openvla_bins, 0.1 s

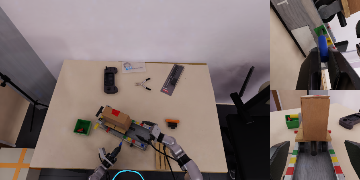R 32 213 936, -88 -31 36, 45 -78 43, 79. L -89 333 1000, 60 -66 45, 29 -34 -89, 12. Camera 1099, -1 -48 -88

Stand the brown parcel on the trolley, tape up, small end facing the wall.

128 128 128 128 128 128 247 127 130 127 128 128 128 0
